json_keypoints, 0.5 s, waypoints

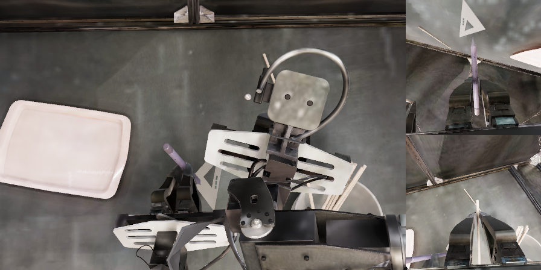R 165 -113 202, 74 -22 -63, -27 -96 2, 3. L 120 15 104, 86 -13 -50, -3 96 -30, 8. Camera -7 -13 703, 29 0 -96, -1 -100 0
{"right": {"points": [76.4, -86.4, 278.4, 168.5, -101.9, 202.2, 162.1, -124.5, 202.7]}, "left": {"points": [17.4, 30.3, 164.3, 119.8, 28.2, 100.3, 120.6, 1.3, 108.6]}}

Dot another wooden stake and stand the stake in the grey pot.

{"right": {"points": [12.5, -145.1, 302.7, 121.8, -172.3, 260.1, 115.3, -191.3, 260.3]}, "left": {"points": [17.2, 28.9, 166.6, 119.8, 22.5, 103.9, 120.3, 3.5, 109.9]}}
